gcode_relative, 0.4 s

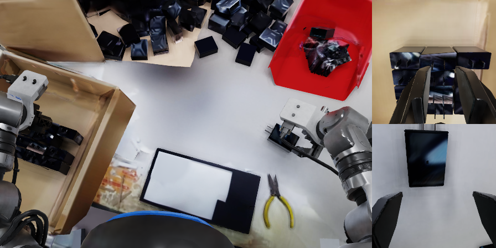R 314 -264 59, 16 11 -98, 86 -50 9, 72. L 313 312 96, 21 -6 -98, -28 -96 0, 26. Camera 91 -8 753, 33 1 -94, 4 -100 0

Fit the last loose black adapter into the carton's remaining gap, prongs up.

T1 G91 G1 X1.0 Y5.0 Z-2.0 A1.9 B-0.2 C-0.7 S72.2
T2 G91 G1 X0.0 Y-0.4 Z-0.1 A0.0 B0.0 C0.0 S26.3
